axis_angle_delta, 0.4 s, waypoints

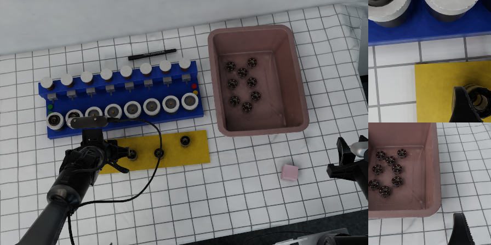R 209 -330 234, 82 -12 -56, -13 -99 1, 37. L 354 191 56, 40 -7 -91, -17 -99 0, 34. Camera 99 40 953, 29 -6 -95, -21 -98 0

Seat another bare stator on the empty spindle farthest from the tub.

right position: 0.0 0.0 0.0; rotation: 0.81 -0.12 -0.58 0.2; gripper: 3.8
left position: -0.3 0.1 -1.0; rotation: 0.26 0.97 0.01 2.0
